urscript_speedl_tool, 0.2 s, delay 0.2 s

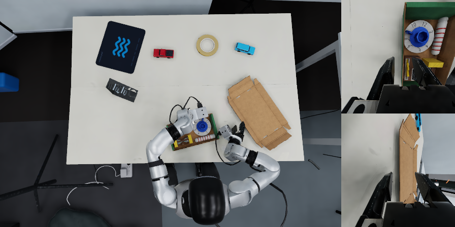R 338 1172 69, 37 52 77, 49 -82 31, 48. L 96 1139 103, 25 97 5, 26 -1 -97, 37. Camera 1222, 0 99 11, 100 0 0

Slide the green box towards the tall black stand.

speedl(in_tool([0.000, 0.000, 0.000, 0.00, 0.00, 0.00]), a=5) # right
rq_move(102) # right
speedl(in_tool([-0.003, 0.001, 0.036, 0.00, 0.00, 0.00]), a=5) # left
rq_move(182) # left
